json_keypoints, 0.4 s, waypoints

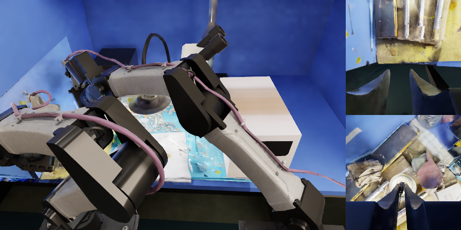R 326 336 75, 45 63 -63, 75 -65 -11, 8. L 136 362 77, 69 12 -71, 3 -99 -15, 28. Camera -246 -7 557, 77 9 -63, 8 -100 -4
{"right": {"points": [272.0, 259.6, 150.7, 316.0, 344.5, 76.9, 336.8, 326.5, 73.8]}, "left": {"points": [53.2, 347.2, 162.7, 136.9, 338.3, 73.9, 135.7, 385.7, 80.9]}}

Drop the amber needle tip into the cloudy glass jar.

{"right": {"points": [271.6, 260.6, 149.3, 317.9, 343.7, 75.5, 333.1, 330.9, 73.3]}, "left": {"points": [54.3, 348.7, 166.9, 138.4, 341.0, 78.3, 137.0, 388.1, 85.8]}}
